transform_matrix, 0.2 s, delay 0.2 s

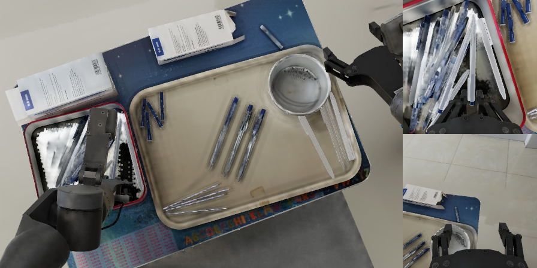R 366 -242 204, 82 8 -57, 11 -99 3, 72. L 331 182 18, 23 -12 -96, -47 -88 0, 14. Camera 186 73 1151, 14 -6 -99, -38 -93 0
right matrix: 0.559 0.115 0.821 0.366 0.088 -0.993 0.079 -0.242 0.824 0.028 -0.565 0.204; gripper: 0.072
left matrix: 0.849 -0.474 0.234 0.331 -0.457 -0.881 -0.123 0.182 0.264 -0.002 -0.964 0.018; gripper: 0.014

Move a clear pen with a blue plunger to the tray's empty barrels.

left matrix: 0.853 -0.467 0.234 0.331 -0.451 -0.884 -0.120 0.182 0.264 -0.003 -0.965 0.012; gripper: 0.006
